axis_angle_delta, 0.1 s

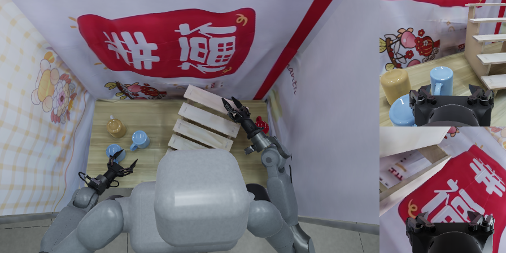R 429 -203 380, 87 50 0, -35 61 72, 89. L 264 262 131, 73 -53 -43, -58 -81 2, 88. Camera 23 -17 1331, 29 -2 -96, -6 -100 0

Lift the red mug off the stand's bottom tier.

right rotation: -0.74 -0.34 -0.59 0.1; gripper: 8.9
left position: -0.3 -6.1 1.3; rotation: -0.36 -0.45 -0.82 11.0; gripper: 8.9
